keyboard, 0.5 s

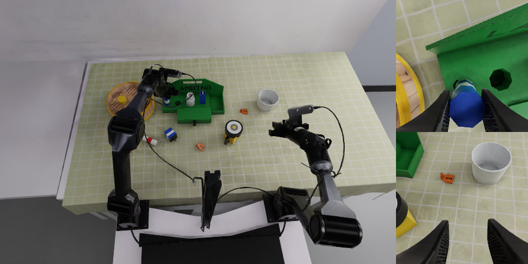R 317 801 480, -16 67 73, 98 1 21, 34. L -148 894 687, 8 94 33, 97 0 -22, 27. Camera 991, 0 88 48, 100 0 0

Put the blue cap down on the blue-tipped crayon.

L> a1 x27
